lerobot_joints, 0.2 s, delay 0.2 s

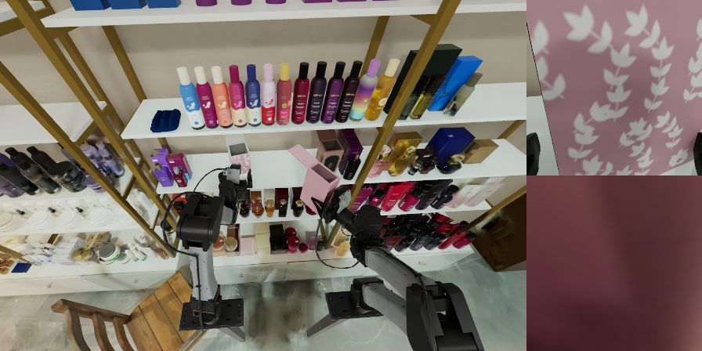R joints 1 58 14 43 -34 0, 311 -150 111, 82 57 -1, 57 -82 0, 52. L joints -10 116 48 67 1 0, 518 156 50, 98 -19 -1, -19 -98 1, 97. Camera -124 72 735, 66 -3 -75, -6 -100 -2
{"right_j1.pos": 1.0, "right_j2.pos": 58.0, "right_j3.pos": 14.1, "right_j4.pos": 43.2, "right_j5.pos": -33.7, "right_j6.pos": -0.1, "right_grip.pos": 53, "left_j1.pos": -10.2, "left_j2.pos": 115.8, "left_j3.pos": 48.4, "left_j4.pos": 66.5, "left_j5.pos": 0.8, "left_j6.pos": -0.4, "left_grip.pos": 99}

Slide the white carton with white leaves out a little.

{"right_j1.pos": 1.0, "right_j2.pos": 58.0, "right_j3.pos": 14.1, "right_j4.pos": 43.2, "right_j5.pos": -33.7, "right_j6.pos": -0.1, "right_grip.pos": 39, "left_j1.pos": -10.4, "left_j2.pos": 107.9, "left_j3.pos": 34.6, "left_j4.pos": 71.6, "left_j5.pos": 0.4, "left_j6.pos": -0.3, "left_grip.pos": 100}
